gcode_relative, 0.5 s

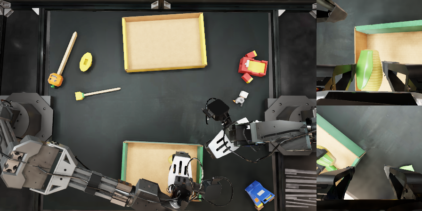R -60 -183 92, -17 22 -96, 53 -80 -28, 63. L -117 -74 88, 37 -25 -89, -92 4 -39, 39. Camera 1 3 847, 7 0 -100, 1 -100 0

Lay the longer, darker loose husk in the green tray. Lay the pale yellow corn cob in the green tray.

T1 G91 G1 X37.1 Y-26.5 Z-3.6 A-2.2 B1.3 C-16.3 S64.1
T2 G91 G1 X7.9 Y0.5 Z-45.5 A0.0 B0.0 C0.0 S27.8
